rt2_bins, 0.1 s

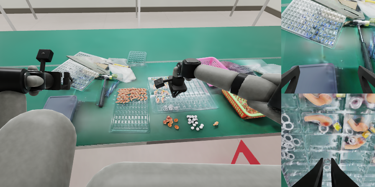R 557 -114 25, -1 -1 -100, 99 11 -1, 12. L 500 397 162, 75 1 -66, 0 -100 -1, 89. Base. Camera 67 57 556, 68 0 -73, 2 -100 1

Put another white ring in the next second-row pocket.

0 127 128 125 128 129 128 231 128 128 128 128 128 128 3 128 128 128
